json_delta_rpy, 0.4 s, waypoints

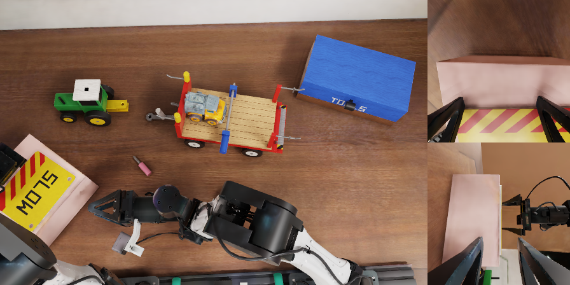R 179 281 105, 2 100 0, 0 0 100, 40. L 252 493 117, 11 16 -98, 82 -58 0, 84. Camera 23 28 898, 36 -2 -93, -4 -100 0

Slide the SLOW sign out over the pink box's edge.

{"right": {"position": {"x": 0.0, "y": 0.1, "z": 0.1}, "grip": 0.40}, "left": {"position": {"x": -12.7, "y": -18.7, "z": 2.1}, "rotation": {"roll": -0.4, "pitch": 0.3, "yaw": 2.2}}}
